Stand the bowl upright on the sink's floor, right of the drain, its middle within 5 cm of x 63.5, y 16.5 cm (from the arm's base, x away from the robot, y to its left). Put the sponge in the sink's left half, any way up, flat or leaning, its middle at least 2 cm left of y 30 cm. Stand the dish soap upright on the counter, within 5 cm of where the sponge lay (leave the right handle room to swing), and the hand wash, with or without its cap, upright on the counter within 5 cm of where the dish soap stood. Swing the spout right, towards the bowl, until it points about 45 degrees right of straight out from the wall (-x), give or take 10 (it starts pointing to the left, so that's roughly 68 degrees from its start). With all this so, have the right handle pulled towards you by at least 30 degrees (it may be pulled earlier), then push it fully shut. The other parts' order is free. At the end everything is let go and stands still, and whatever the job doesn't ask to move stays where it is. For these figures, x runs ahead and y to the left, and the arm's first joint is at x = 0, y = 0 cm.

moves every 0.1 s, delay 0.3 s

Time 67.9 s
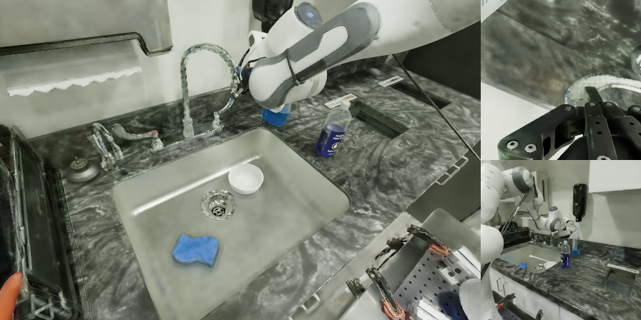C545 R498596423463580548448525418000e588497316

R492505505
R500500500500500500500
hold
hold
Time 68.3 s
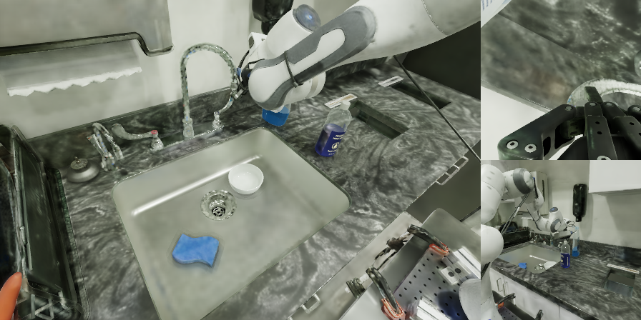C545 R499597424463580548448525418000e588497317

hold
R508496490
R516492480
R528483467
R538475454
R545466446500500500540
R549460442500500500540
R546459446499500500540
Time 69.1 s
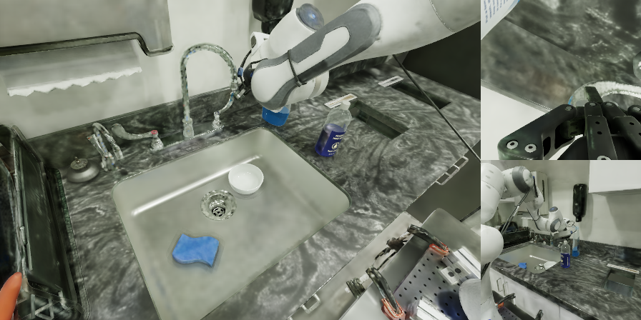C545 R501596423463580548448525418000e589495315

R542460451499501501540
R532473462499501501540
R523487471498501501540
R516498478498501501540
